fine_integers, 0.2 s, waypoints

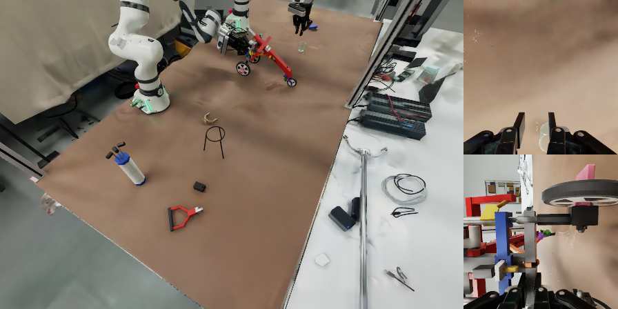R 338 22 144, 96 3 -27, -27 -1 -96, 13. L 526 321 171, 0 0 -100, -94 35 0, 31. Camera 855 -1124 852, -29 49 -82, 87 49 -2
33760,2180,14381,-14234,13800,-10536,1289,52631,32126,17121,-17843,25842,10,3108

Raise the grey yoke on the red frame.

33735,2150,13356,-14233,13784,-10583,34,52630,32115,17117,-17837,25839,13,3038
